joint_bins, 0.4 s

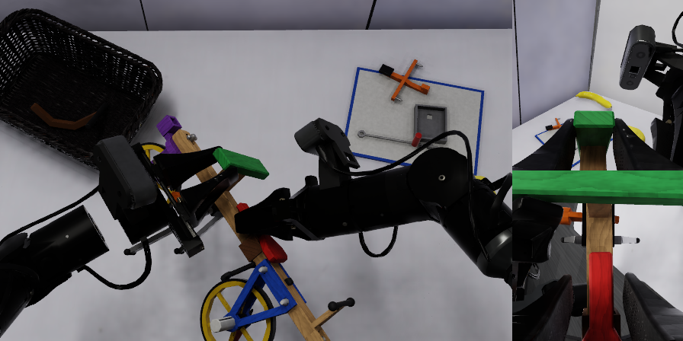R joints 29 93 -66 67 59 -23, 261 19 259, 1 87 -49, 26 -48 -84, 34. L joints -13 80 -35 58 -57 -42, 313 58 294, 54 -84 -2, -84 -54 9, 26. Camera 28 14 931, 40 0 -92, 1 -100 0

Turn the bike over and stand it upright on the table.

128 128 128 128 128 128 87 128 128 128 128 128 128 0
